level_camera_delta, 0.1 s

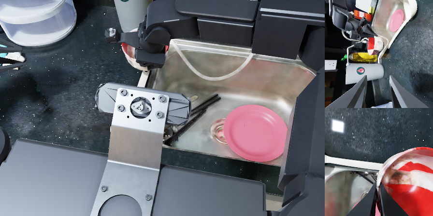R -48 545 486, -26 95 18, 4 -18 98, 5. L -325 464 432, 91 35 22, -27 91 -30, 35. Camera 660, 0 84 54, 100 0 0

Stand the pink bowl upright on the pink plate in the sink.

R533500482500500499495 L500500500500500500501
